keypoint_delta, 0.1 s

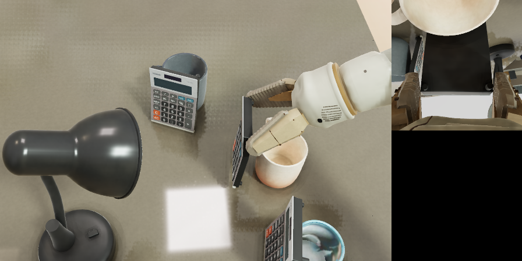R 94 525 401, -82 58 1, -9 -12 -99, 103. Camera 671, 0 81 59, 100 0 0

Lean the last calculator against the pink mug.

R503504506489492447508502527
